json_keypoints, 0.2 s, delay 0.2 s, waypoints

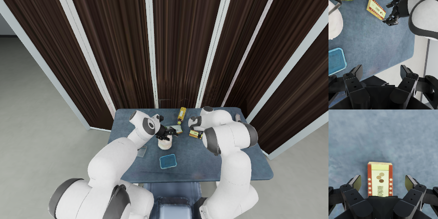R 548 -224 55, -1 -2 -100, -94 35 0, 79. L 359 33 293, 2 -70 -71, 2 -71 70, 69. Camera -128 72 1120, 67 2 -75, 4 -100 0
{"right": {"points": [548.9, -222.3, 175.3, 594.5, -241.8, 55.2, 501.4, -206.8, 55.4]}, "left": {"points": [355.9, 117.6, 378.4, 359.4, 1.5, 324.6, 357.8, 64.8, 261.8]}}

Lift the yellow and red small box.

{"right": {"points": [554.4, -223.4, 149.3, 601.6, -241.2, 29.5, 508.1, -207.0, 29.0]}, "left": {"points": [357.6, 117.2, 378.3, 360.0, 1.0, 324.8, 358.5, 63.9, 262.0]}}
